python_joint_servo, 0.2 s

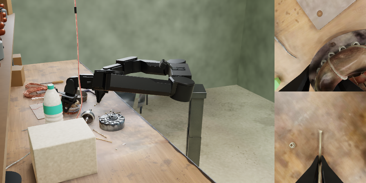R joints -84 31 86 -83 -85 25 61, 617 -47 14, 12 47 -87, 97 -23 1, 5. L joints 100 -15 -112 54 105 33 -72, 763 166 41, 23 15 -96, -6 -99 -16, 35. Torso joints 40. Base. Camera 256 1788 756, 6 -94 -34, -100 -6 0
right.servo_j([-1.473, 0.540, 1.499, -1.443, -1.482, 0.435, 1.070])
right.gripper.move(0.005)
left.servo_j([1.752, -0.256, -1.962, 0.935, 1.832, 0.573, -1.253])
left.gripper.move(0.035)
torso.move(0.040)
base.move(0.000, 0.000, 0.000)

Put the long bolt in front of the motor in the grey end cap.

right.servo_j([-1.467, 0.541, 1.505, -1.439, -1.477, 0.433, 1.071])
right.gripper.move(0.000)
left.servo_j([1.719, -0.260, -1.959, 0.940, 1.838, 0.561, -1.247])
left.gripper.move(0.000)
base.move(0.000, 0.000, -0.001)
